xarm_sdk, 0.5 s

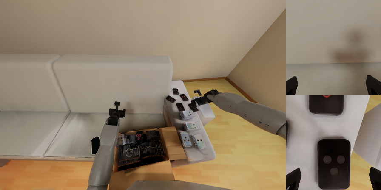R 650 -436 296, 33 9 -94, 29 -96 1, 89. L 604 280 265, 80 7 -59, -1 -99 -13, 89. Base. Camera 158 59 984, 66 0 -75, 0 -100 0
right.set_servo_cartesian([650.5, -435.5, 295.9, 179.5, -19.7, 16.8])
right.set_gripper_position(842)
left.set_servo_cartesian([604.3, 280.2, 264.9, -167.6, -52.6, -10.2])
left.set_gripper_position(840)
base.move(0.0, 0.0, 0.0)

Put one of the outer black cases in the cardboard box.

right.set_servo_cartesian([650.8, -435.6, 291.8, 179.5, -19.8, 16.8])
left.set_servo_cartesian([604.3, 280.3, 259.6, -167.5, -52.7, -10.3])
base.move(-0.2, 0.1, 0.0)
